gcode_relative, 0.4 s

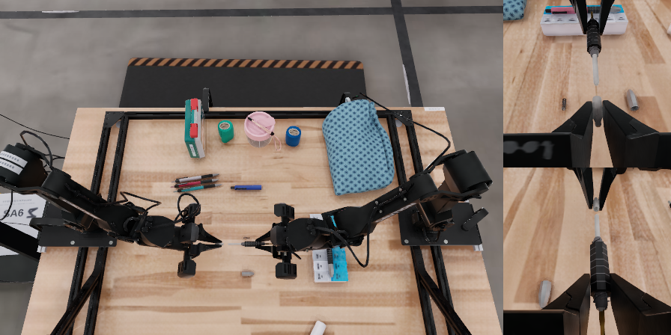R -77 -7 107, 5 82 -56, 100 0 8, 13. L -76 106 99, -2 -88 -47, -100 2 0, 5. Camera -305 5 1044, 43 1 -90, 0 -100 -1

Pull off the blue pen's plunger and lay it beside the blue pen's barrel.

T1 G91 G1 X-0.1 Y-4.0 Z0.9 A0.0 B0.0 C0.0 S0.0
T2 G91 G1 X-0.2 Y1.2 Z0.4 A0.0 B0.0 C0.0 S0.0
